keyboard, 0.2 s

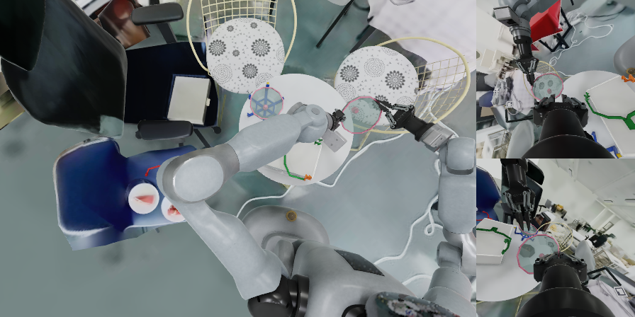R 483 877 310, -56 43 71, 49 -52 70, 4. L 358 886 236, 60 76 22, -52 59 -61, 22. Camera 1141, 0 99 12, 100 0 0

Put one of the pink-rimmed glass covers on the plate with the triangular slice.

R> d11 f13 s22 k4 q2 j5 x4
